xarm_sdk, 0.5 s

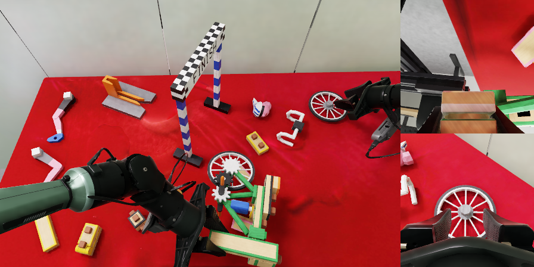R 494 -385 68, 53 46 -71, 67 -74 2, 42. L 115 -20 135, -30 -67 -68, 95 -24 -18, 31. Camera 13 -3 693, 52 3 -85, -1 -100 -4
right.set_servo_cartesian([494.1, -385.0, 68.4, 178.4, -44.6, 43.6])
right.set_gripper_position(361)
left.set_servo_cartesian([115.1, -19.6, 135.4, -164.9, 45.1, 87.0])
left.set_gripper_position(264)

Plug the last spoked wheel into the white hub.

right.set_servo_cartesian([501.6, -376.6, 48.6, 178.7, -44.8, 43.3])
right.set_gripper_position(354)
left.set_servo_cartesian([115.4, -19.6, 135.1, -164.9, 45.1, 87.0])
left.set_gripper_position(0)
